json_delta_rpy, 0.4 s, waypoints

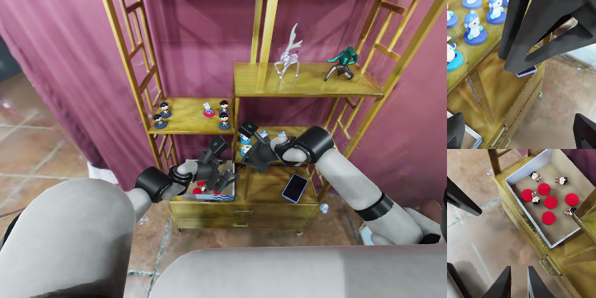R 494 -20 433, 40 55 -73, 80 -60 -1, 11. L 463 30 428, 43 -78 -46, -87 -49 1, 73. Base. Camera 60 63 906, 72 -2 -70, -2 -100 1

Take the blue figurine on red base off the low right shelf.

{"right": {"position": {"x": -0.9, "y": 3.7, "z": 6.6}, "rotation": {"roll": 0.3, "pitch": -0.8, "yaw": 0.6}, "grip": 0.13}, "left": {"position": {"x": 3.2, "y": 2.0, "z": 0.6}, "rotation": {"roll": 0.0, "pitch": -0.3, "yaw": 0.7}, "grip": 0.80}}
